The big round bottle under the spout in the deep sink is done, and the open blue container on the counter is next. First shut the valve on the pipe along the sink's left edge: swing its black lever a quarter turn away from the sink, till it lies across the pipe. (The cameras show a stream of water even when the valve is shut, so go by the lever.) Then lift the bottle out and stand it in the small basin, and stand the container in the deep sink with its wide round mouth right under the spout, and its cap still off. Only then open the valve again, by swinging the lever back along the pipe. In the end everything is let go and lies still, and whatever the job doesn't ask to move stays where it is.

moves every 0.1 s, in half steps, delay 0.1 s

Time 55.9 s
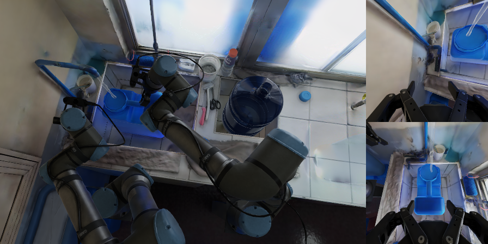C573 R452758359458591506514499599087 L378757324460589523591542499088

done
